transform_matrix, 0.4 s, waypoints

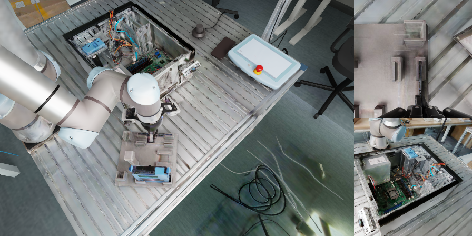R 325 -350 33, 0 0 -100, 70 71 0, 3. Camera 195 -617 728, 31 33 -89, 74 -67 0
matrix: -0.713 0.701 0.001 0.325 0.701 0.713 0.002 -0.350 0.001 0.002 -1.000 0.033; gripper: 0.003

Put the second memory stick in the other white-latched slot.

matrix: -0.696 0.718 0.002 0.327 0.718 0.696 0.002 -0.348 0.000 0.002 -1.000 0.179; gripper: 0.000
